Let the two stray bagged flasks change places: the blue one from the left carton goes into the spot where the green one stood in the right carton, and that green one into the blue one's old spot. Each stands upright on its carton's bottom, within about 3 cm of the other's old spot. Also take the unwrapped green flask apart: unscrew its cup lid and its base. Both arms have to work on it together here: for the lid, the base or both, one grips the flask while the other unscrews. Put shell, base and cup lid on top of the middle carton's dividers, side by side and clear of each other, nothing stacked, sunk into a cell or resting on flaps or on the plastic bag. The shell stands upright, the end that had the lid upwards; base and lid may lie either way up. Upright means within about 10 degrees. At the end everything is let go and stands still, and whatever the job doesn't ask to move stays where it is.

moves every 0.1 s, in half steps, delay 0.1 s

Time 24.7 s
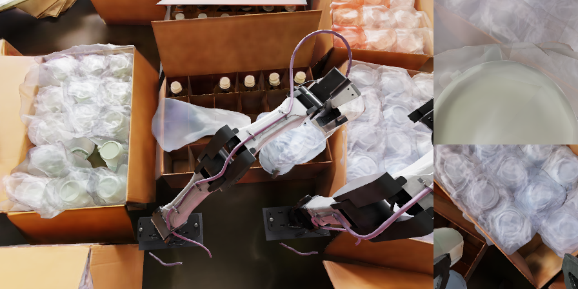C571 R632635307536590523558498418089 L589668341564571529542499409087

L488514495496496506490
L488516495496496506490
L489516493495496508490
L489516493495496508490
L489516493496496506490
L488514495496496506490
L488516495495496508490
L488516495495496508490
L489516493496496506490
L489514493496496506490
L489516493495496508490
L489516493495496508490
L488516495496496506490
L488516495496496506490
L488516495495496508490
L489516493495496508490
L489516493495496508490
L488514495496496506490
L488516495496496506490
L488516495495496508490
L489516493495496508490
L489516493495496508490
L488516495495496508490
L488516495496496506490
L485498493496496504490
L483480491496496502490
L474466498496492502490
L463452507494488502490
L447436530494480502490
L433420553494472502490
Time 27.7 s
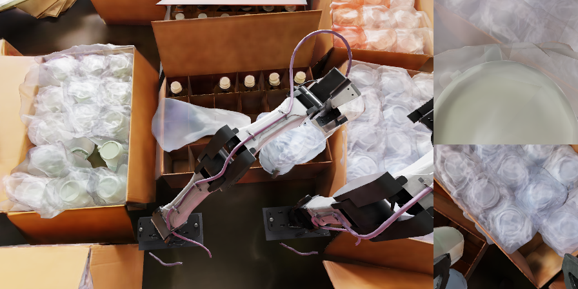C571 R632635307535591523558499419089 L586667342562573529544497410087

L418402574498466500490
L417392583506464495490
L411392581509462491490
L402394572509462491490
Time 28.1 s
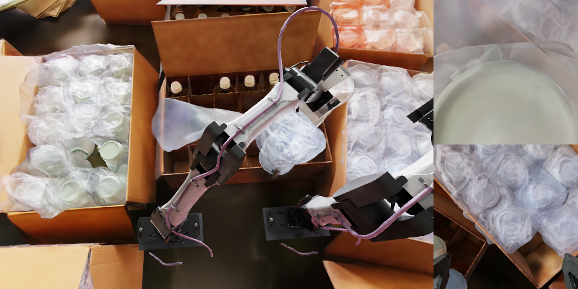C571 R632635307535591523558499419089 L573661355554575537559498419087

L385378557511458489490
L372352548515456485490
L353338530519454484490
L344340517519452486490
